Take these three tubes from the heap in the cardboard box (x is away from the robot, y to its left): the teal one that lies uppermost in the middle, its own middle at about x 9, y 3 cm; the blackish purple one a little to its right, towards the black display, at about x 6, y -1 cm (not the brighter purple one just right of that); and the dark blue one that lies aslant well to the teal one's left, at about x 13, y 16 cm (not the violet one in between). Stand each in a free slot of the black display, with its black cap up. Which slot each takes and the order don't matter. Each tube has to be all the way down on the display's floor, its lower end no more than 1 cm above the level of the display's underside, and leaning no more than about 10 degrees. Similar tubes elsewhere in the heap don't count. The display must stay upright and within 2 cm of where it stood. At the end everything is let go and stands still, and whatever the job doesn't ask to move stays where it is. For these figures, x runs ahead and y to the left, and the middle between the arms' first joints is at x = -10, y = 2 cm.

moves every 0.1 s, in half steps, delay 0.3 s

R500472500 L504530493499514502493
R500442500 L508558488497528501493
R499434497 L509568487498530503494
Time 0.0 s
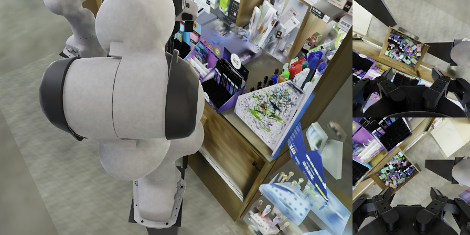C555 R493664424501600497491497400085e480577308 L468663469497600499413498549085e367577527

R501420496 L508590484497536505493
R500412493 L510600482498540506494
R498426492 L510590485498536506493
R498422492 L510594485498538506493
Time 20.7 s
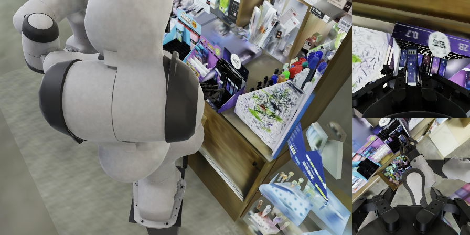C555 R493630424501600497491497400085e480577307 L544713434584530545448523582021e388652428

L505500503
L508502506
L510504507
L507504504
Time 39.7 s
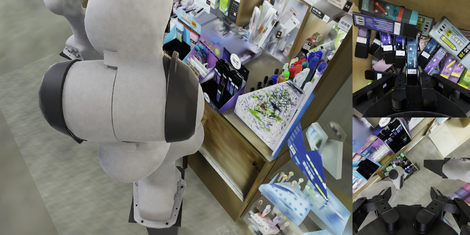C555 R493630424501600497491497400085e480577307 L487793453499600497425502566022e464628469

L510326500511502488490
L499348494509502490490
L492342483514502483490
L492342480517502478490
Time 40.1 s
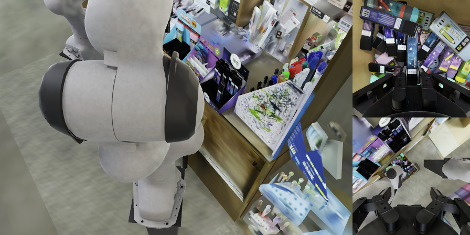C555 R493630424501600497491497400085e480577307 L490789455500600497425502566022e464625471

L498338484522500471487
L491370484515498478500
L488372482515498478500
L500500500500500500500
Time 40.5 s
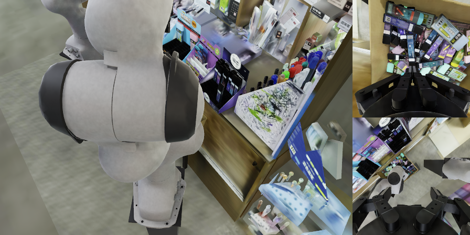C555 R493630424501600497491497400085e480577307 L495767452512599506427505568001e446608461

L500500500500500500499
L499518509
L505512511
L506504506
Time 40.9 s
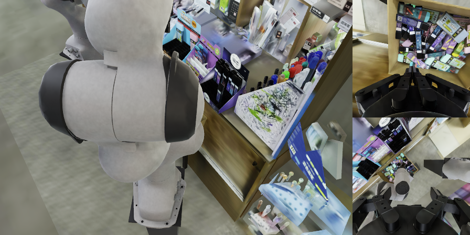C555 R493630424501600497491497400085e480577307 L497753446524597512429509570001e427601452

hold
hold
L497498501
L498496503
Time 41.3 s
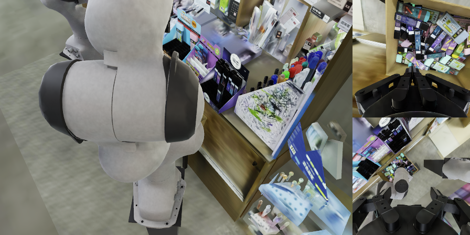C555 R493630424501600497491497400085e480577307 L497755448522597512428508569001e429602453

L498496503
L498496503
L497494501
L496494499
